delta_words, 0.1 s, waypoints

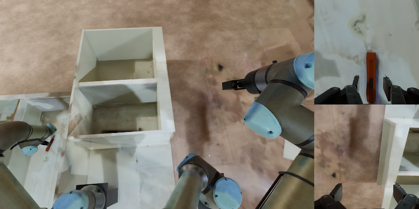R 300 538 336, -5 90 44, -100 -1 -9, 88. L -891 1305 278, 1 100 0, -97 1 25, 44. Camera 1402, -1 90 43, 100 1 0

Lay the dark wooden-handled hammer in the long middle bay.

L left 1 up 62 tipaway 1 cw 4 open 1
